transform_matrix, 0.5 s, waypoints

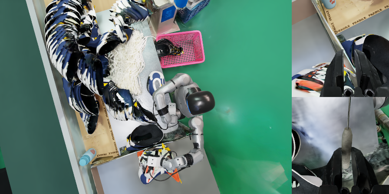R 140 93 83, 2 8 -100, -94 35 1, 12. L 364 243 267, 77 -30 -56, -43 -90 -12, 14. Camera 263 -59 1322, -1 -4 -100, -96 28 0
right matrix: -0.351 -0.936 0.017 0.140 -0.933 0.351 0.078 0.093 -0.079 0.011 -0.997 0.083; gripper: 0.012
left matrix: 0.468 -0.427 0.774 0.364 -0.329 -0.897 -0.296 0.243 0.820 -0.116 -0.560 0.267; gripper: 0.014

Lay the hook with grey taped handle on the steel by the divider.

right matrix: -0.321 -0.947 0.017 0.133 -0.941 0.321 0.107 0.108 -0.107 0.018 -0.994 0.052; gripper: 0.000
left matrix: 0.467 -0.431 0.772 0.364 -0.330 -0.895 -0.299 0.243 0.820 -0.115 -0.560 0.267
